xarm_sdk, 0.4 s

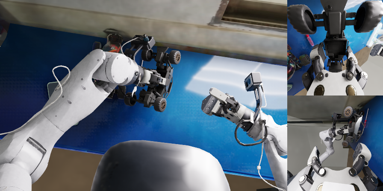R 438 -124 209, 41 91 2, 2 1 -100, 113. L 495 21 108, 21 -53 -82, -18 -85 50, 68. Camera 128 8 1199, 27 4 -96, 15 -99 0
right.set_servo_cartesian([437.8, -123.5, 209.1, -89.1, -1.1, -24.2])
right.set_gripper_position(796)
left.set_servo_cartesian([495.5, 21.0, 107.9, 148.8, -16.0, -2.8])
left.set_gripper_position(476)

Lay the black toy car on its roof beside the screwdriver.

right.set_servo_cartesian([433.4, -136.8, 208.9, -92.6, -1.7, -24.0])
right.set_gripper_position(803)
left.set_servo_cartesian([497.4, 17.4, 86.7, 166.3, -16.6, -10.6])
left.set_gripper_position(185)
